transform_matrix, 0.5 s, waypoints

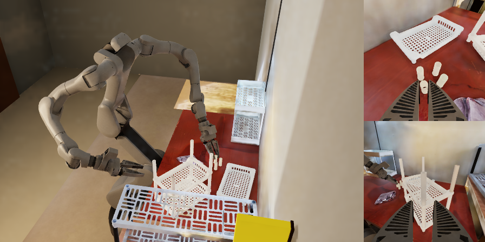R 272 -386 249, 80 45 -39, 49 -87 0, 50. L 559 84 48, 50 -41 -76, -63 -78 0, 20. Camera 886 -1467 1398, -28 78 -56, 94 34 0
right matrix: 0.343 0.487 0.803 0.272 0.194 -0.873 0.446 -0.386 0.919 0.003 -0.394 0.249; gripper: 0.050
left matrix: 0.592 -0.630 0.502 0.559 -0.483 -0.776 -0.406 0.084 0.645 -0.002 -0.764 0.048; gripper: 0.020

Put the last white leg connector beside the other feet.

right matrix: 0.343 0.488 0.803 0.272 0.194 -0.873 0.447 -0.386 0.919 0.002 -0.394 0.249
left matrix: 0.596 -0.625 0.504 0.557 -0.479 -0.781 -0.402 0.084 0.644 -0.002 -0.765 0.045; gripper: 0.031
